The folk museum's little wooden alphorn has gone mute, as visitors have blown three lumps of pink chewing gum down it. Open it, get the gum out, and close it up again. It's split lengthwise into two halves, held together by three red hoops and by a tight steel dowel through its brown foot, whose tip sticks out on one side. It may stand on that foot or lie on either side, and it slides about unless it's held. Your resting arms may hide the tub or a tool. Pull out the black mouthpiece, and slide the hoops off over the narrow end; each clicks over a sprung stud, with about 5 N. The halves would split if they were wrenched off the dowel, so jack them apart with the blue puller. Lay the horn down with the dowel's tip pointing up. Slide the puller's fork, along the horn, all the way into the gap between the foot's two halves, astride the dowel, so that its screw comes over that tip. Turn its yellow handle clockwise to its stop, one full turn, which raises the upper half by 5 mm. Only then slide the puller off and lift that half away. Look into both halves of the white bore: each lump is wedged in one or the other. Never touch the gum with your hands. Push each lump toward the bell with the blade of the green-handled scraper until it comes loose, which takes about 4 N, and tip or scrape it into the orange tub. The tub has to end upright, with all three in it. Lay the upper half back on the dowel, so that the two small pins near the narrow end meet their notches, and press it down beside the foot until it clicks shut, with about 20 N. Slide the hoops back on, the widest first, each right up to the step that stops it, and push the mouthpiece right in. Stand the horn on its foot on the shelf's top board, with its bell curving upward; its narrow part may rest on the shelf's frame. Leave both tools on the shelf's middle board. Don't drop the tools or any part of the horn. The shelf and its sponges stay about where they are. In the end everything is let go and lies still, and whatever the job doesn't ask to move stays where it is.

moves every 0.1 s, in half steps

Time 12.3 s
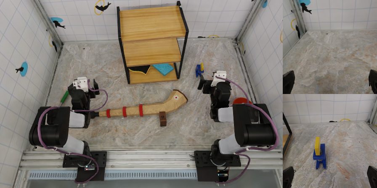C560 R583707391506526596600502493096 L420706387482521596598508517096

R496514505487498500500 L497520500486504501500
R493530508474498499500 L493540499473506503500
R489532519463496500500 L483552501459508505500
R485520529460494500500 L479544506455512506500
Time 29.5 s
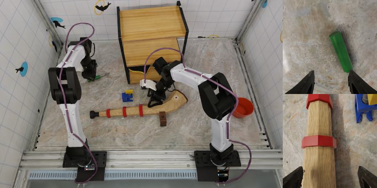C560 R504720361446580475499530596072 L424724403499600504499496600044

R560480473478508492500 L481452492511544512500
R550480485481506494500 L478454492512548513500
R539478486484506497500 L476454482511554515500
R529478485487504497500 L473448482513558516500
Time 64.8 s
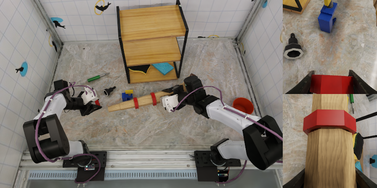C560 R520706363430558543483429568054 L442714358565568534545502411044

L471534570505460507490
L469538573505456507490
L469540579505454507490
L471546583506452508490
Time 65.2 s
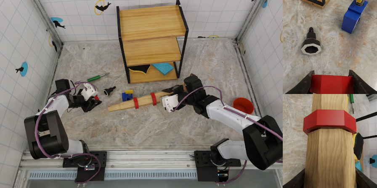C560 R520706363430558543483429568054 L439718366558568545560501420044

L471546583508452509490
L475548569508460509490
L479548556508466509490
L480546538506474508490
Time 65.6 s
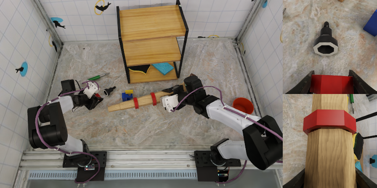C560 R520706363430558543483429568054 L438726373551570551571500430044

L484544525506482508490
L485536521509486508490
L486532517508490509490
L488526514508490509490
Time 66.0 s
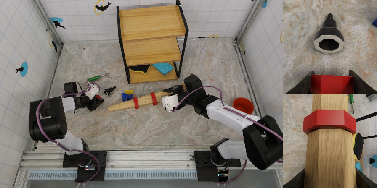C560 R520706363430558543483429568054 L438732374549570552573499432044

L488522511506490508490
L489518509506490508490
L489514509505492510490
L489514507503492508524
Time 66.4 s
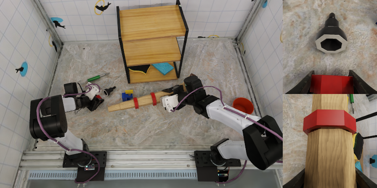C560 R520706363430558543483429568054 L437732375549569553573500432047

L490514505503492508524
L490514505503492508517
L490512505503492508500
L492510506503494508500
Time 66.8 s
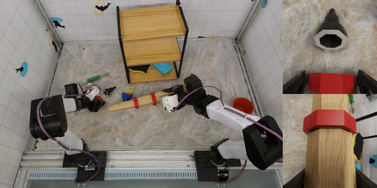C560 R520706363430558543483429568054 L437734374547570553575500433066

L492502509505494507500
L494498510505496504500
L496498505
L492490482497502500500
